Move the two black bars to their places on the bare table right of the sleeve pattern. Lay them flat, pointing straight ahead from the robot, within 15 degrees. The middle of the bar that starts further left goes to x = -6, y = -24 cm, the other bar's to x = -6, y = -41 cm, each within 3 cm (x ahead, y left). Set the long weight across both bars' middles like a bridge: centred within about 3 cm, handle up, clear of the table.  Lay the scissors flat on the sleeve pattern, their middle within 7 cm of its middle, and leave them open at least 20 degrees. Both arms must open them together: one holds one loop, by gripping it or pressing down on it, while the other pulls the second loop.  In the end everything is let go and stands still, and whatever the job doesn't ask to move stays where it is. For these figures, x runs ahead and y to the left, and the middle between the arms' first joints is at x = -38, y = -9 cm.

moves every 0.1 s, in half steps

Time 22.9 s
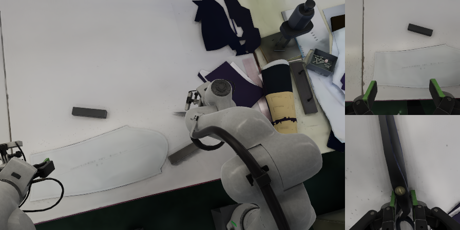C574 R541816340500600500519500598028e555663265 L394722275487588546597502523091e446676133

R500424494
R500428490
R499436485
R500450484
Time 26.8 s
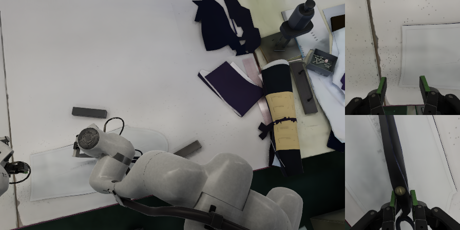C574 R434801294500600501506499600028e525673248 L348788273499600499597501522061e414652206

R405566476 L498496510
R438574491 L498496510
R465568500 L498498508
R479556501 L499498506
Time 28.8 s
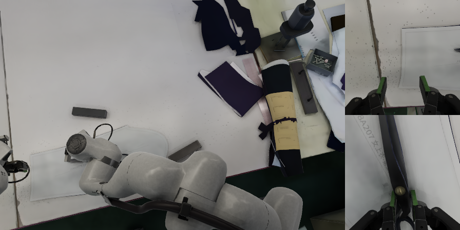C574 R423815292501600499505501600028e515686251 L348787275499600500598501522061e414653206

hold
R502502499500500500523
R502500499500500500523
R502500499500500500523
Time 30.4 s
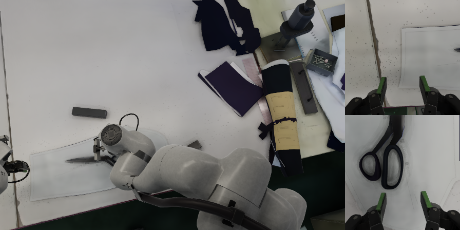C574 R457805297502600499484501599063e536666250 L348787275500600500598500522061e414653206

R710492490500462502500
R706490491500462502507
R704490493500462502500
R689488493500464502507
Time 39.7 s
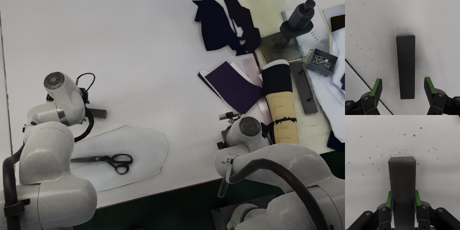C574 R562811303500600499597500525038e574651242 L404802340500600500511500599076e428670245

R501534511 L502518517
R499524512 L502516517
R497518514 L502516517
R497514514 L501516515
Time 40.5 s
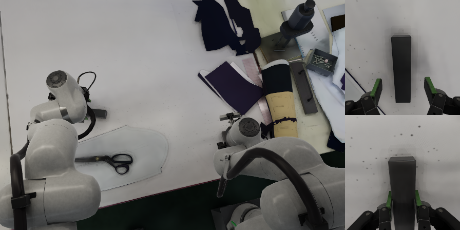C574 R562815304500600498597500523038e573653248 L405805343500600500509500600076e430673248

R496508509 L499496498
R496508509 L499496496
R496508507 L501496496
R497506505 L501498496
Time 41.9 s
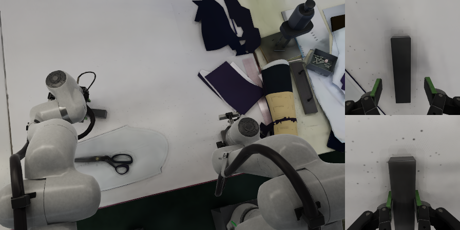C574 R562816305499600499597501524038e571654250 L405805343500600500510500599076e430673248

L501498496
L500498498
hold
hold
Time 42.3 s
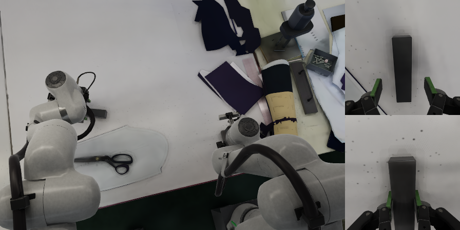C574 R562816305499600499597501524038e572654250 L405805342500600500510500599076e430672247

hold
hold
R500498500500500500522 L503508503
R500498500500500500522 L505514503
R500498500500500500522 L505528503
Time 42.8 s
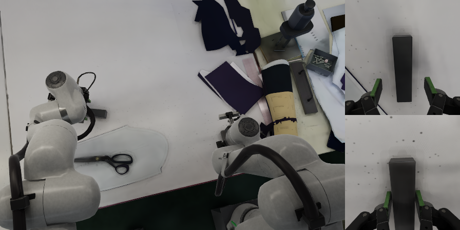C574 R561815306499600501597501524049e572653250 L405805342500600500510500599076e429673247

R501500494498500500516 L503538505
R503494486494500499506 L500548508
R504486483494500499500 L497554512
R506456485494500499500 L494552515
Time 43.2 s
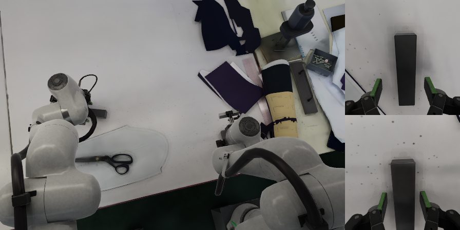C574 R561813306499600501597501524060e573652246 L406809341501600499510501599076e429674249

R505426487 L494548515
R523392499 L494538517503500503494
R540370512 L496528517503500503494
R582392543 L495522519503500503485
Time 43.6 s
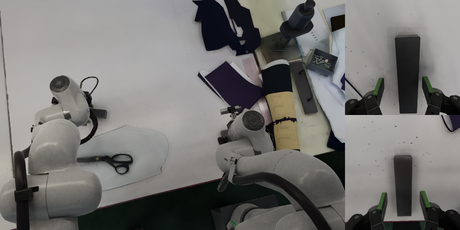C574 R562799308498600500597502524060e578650231 L406813340501600498510502599069e429675250

R618424572499504498500 L497518520504500501490
R644466591 L495516519504500501482
R658498601493502494500 L495516519504500501491
R661518608491502494494 L495516519503500503484
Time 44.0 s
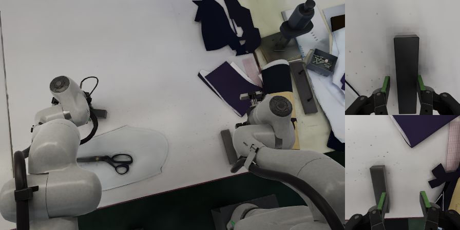C574 R579789320496600504598503521060e582650227 L406813341501600499510501599050e429676251

R662528612490500491494 L496516517501500502492
R659534616489500493494 L497514514501500502486
R658534618487500493500 L498510508500500500493
R658536618487500495500 L499504504500500500460
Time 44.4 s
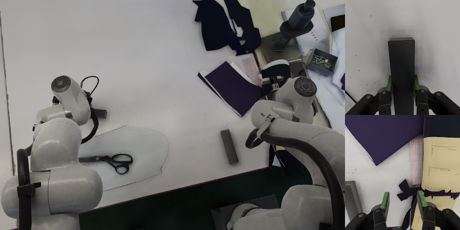C574 R600789335498600504598502520052e582652242 L405815342500600500510500599037e429677252

R658536618489500495500 L500498502500500500464
R660536620489500495500 L500490502500500500464
R660538618489500495500 L500482502500500500464
R658538618488500497500 L500464502
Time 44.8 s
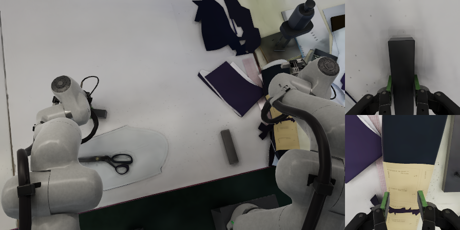C574 R621789351499600504598501519052e583657259 L405815342500600500510500599037e429677252

R658540619488500497500 L500446502
R648542611490500500494 L500434502
R635544603490500500494 L500422502
R609546585490498500495 L500418500
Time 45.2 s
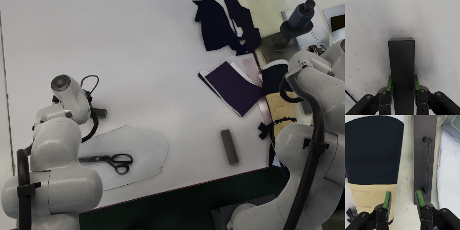C574 R641789366500600503599500517046e588666273 L405814343500600500510500599037e429677252

R587546571492498500500 L499414496
R563544553492498500500 L500422494
R546542538491498502500 L498430491
R529538524491498502500 L499438489
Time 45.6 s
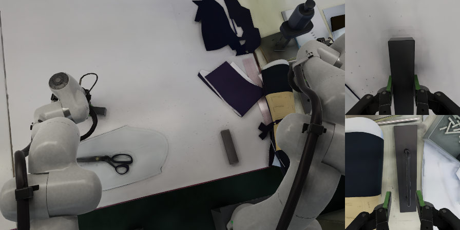C574 R649790374500600502599499517046e591672280 L405811344501600500510500599037e429676251

R519536513493498502500 L499442489
R515536506493498502500 L499444489
R512536501493498502500 L498446491
R511536499493498502500 L499454496
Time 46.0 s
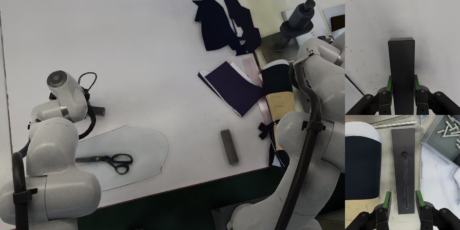C574 R650790375500600502599499517046e592674282 L405807343501600499511501599037e429674249

R511536497493498502500 L501468496
R511532499 L503484497
R508524500 L503498497
R504512501 L502506500
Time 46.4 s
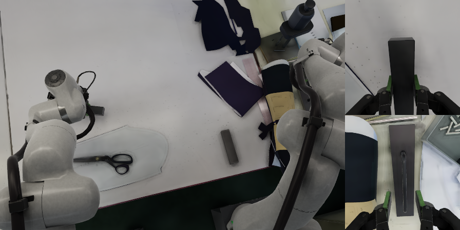C574 R652795374499600499598501518046e593676284 L405803342500600499510501599037e429672246

L499508504
R498494501 L498506508
R496492499 L496504509
R497494497 L496504509
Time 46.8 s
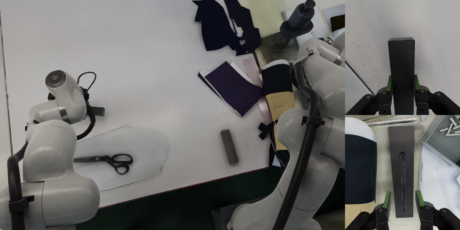C574 R652795375500600499598501518046e593677285 L406803342500600499510501599037e429671246

R497496495 L496504509
R497496495 L498504510
R497496495 L498504510
R497496495 L498504508
R497496495 L498504508
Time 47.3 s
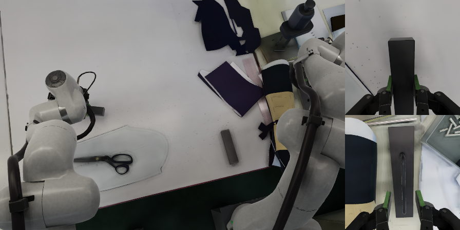C574 R652795375499600499598501518046e593677285 L405803342500600500510500599037e430672247

R497496495 L499504506
R497498495 L499502504
R498500493
R497502495
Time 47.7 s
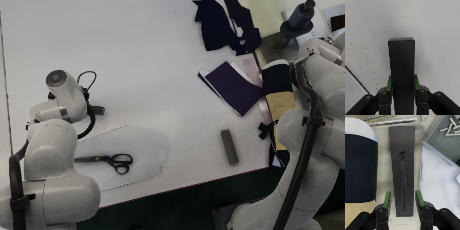C574 R651795375499600499598501518046e593677284 L405804343500600500510500599037e430672247

hold
hold
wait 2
R503518495 L512498495500504500490
R507534487 L523496489500506500490
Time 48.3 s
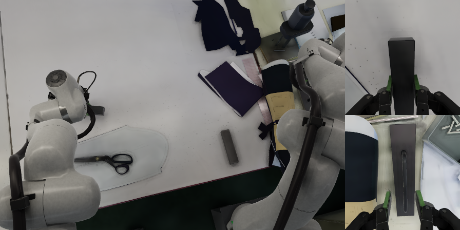C574 R651795374499600498598501518046e593676284 L405804343500600500511500599037e430672247

R509546490 L551494478500516500490
R509552496 L579490464500524500490
R509554504 L617486444500536498490
R510554509 L643478428500546498490
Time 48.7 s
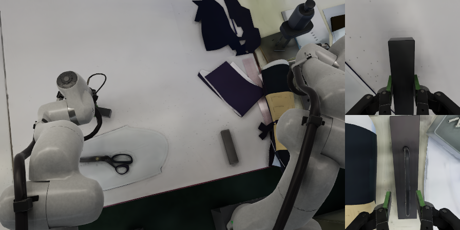C574 R651801371499600498598502517046e593677285 L416805341499600499521501598037e433671245

R512550511 L661474414501552496490
R514544512 L667470407500556498490
R516534512504500499495 L666472403500556498490
R515526514504500499495 L662476402500556498490
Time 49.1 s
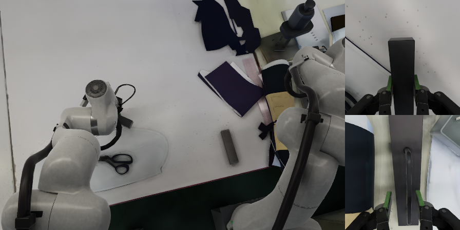C574 R650805371499600498598502517043e594679287 L441803332499600499544501590037e438666239

R515518514502500499487 L660480404500556498490
R514514512502498499490 L655484405500556498490
R513514514502498499484 L655486407500558498490
R513514514502498499491 L655488408500558498490
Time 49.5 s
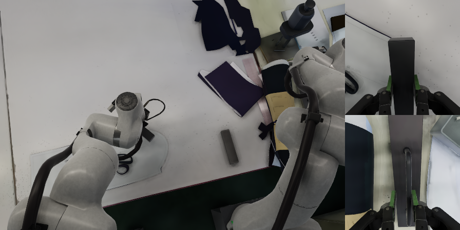C574 R651806371499600498598502517026e594680287 L466802320499600499566501575037e443663233

R513514514502500499486 L654488412500558498490
R509514513502500499493 L653490414502558499490
R507512512502500499487 L651490416502556499490
R503512511500498500493 L651492416502556499490
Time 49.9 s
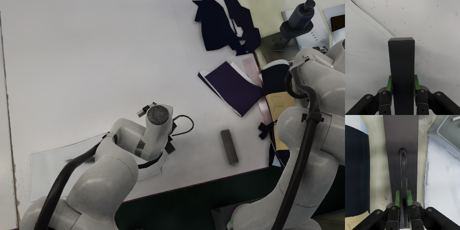C574 R652807372499600499599501517011e595680287 L491802309499600500584501555037e449662230

R502508509500498500487 L648494417500554498490
R500508508500498500491 L649498422500554498490
R500496508500498500491 L629514437500548500490
R500486508500500500491 L609532451500544500490
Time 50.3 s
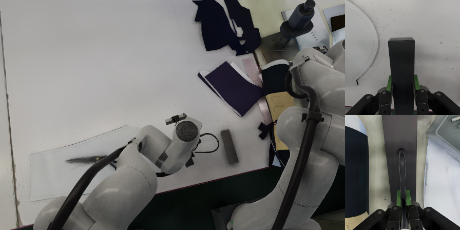C574 R652807372500600499599501517010e595680287 L513802298500600501594500533037e454663228

R500462506 L571550472498532500490
R500438506 L540562487498520500490
R500408506 L517556498498512500490
R500378506 L508546502500508500490
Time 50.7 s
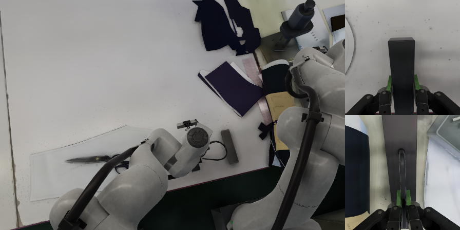C574 R652806372499600498598501517010e595680287 L520810295500600500597500526037e459667231

R502360507 L506532501500506500490
R506348508 L504520501500506500490
R507356504 L504512501
R511370499 L504508499
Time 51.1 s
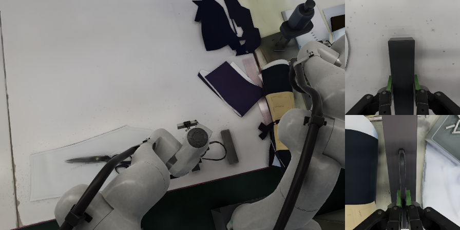C574 R651797374498600499598503519010e594677285 L520813295500600500597500525037e460669233

R512394495 L502508499
R510412492499504496491 L503508497
R510424494499504496491 L503506497
R510426494499504496491 L503504497
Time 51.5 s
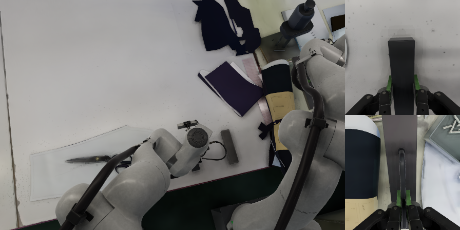C574 R651794373497600499598503519010e594675283 L520814295500600500597500525037e461669234

R511426497501504494491 L503502497
R513426497501504494491 L503502497
R511430499501504496491 L501502496
R504442501 L501502494
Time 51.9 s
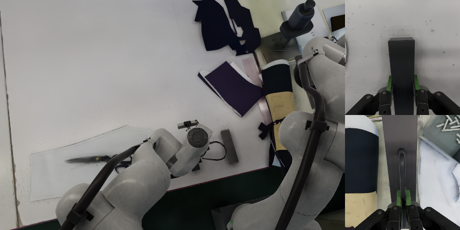C574 R653788373499600498598501518010e593674281 L520814295500600500597500524037e461670234

R500464502 L501502496
R498488501 L501502496
R498508501
R498518500
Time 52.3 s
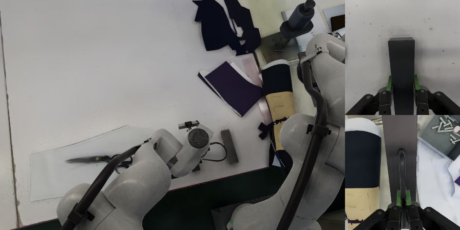C574 R652783373499600499598501517010e593671279 L520814295500600500597500523037e461670234

R500518500
R504514501
R505510503
R505502505
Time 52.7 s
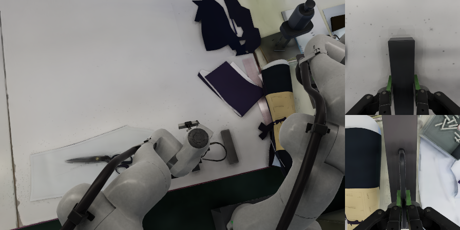C574 R652785372498600497598502517010e593672280 L520815295499600500597501523037e461670234

R504498507
R506496508
R504496507
R503496505
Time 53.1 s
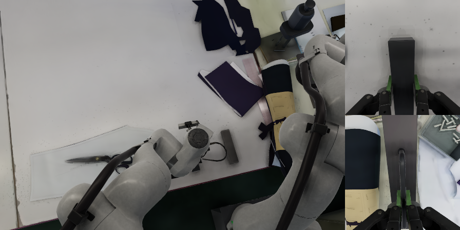C574 R652785373499600498598501517010e593672280 L520815295499600500597501523037e461670234

R501498502
R501498502
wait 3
R489498493500504500491 L500498498500500500524
R479498485500508500491 L500498498500500500524
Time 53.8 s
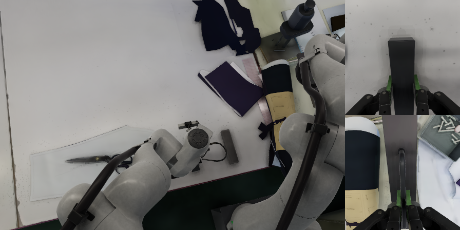C574 R652785373499600499599501517010e592672280 L520814295500600500597500523040e461670233

R450494467500520500491 L500496498500500500524
R422490448500528500491 L497502495498500500516
R386484420500540500491 L492500490498500501507
R360476399500548500491 L491494487
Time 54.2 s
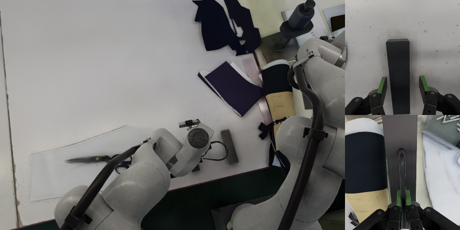C574 R644785369500600498600500502010e589668276 L521812296501600502597499522060e460668232

R345474385501552502491 L483464485
R339474376501554502491 L475434486495498503500
R338478371503554503491 L431430473491474502494
R343480370503554503491 L388436460490452500494
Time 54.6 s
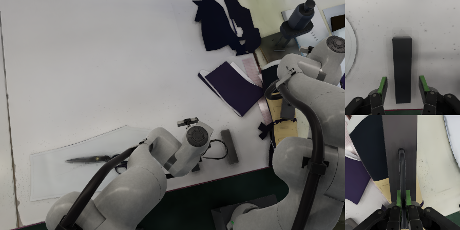C574 R623783357500600498597499475010e583659262 L518804296501600501596499527057e456664228

R346484371503554503491 L346462449488434499491
R348486374503554503491 L323484442488424497495
R349488378506554501491 L316496438488422497491
R346490382506556501491 L322500437491422496495
